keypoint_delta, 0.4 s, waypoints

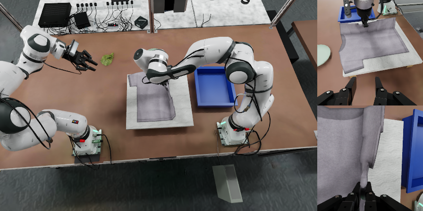R 40 1005 574, 45 90 2, 89 -45 5, 12. L -397 836 599, 72 69 -10, -14 0 -99, 37. Camera 1193, 0 93 38, 100 0 0

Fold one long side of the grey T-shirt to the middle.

R442549500548477503524481501 L500500500501500505500500496
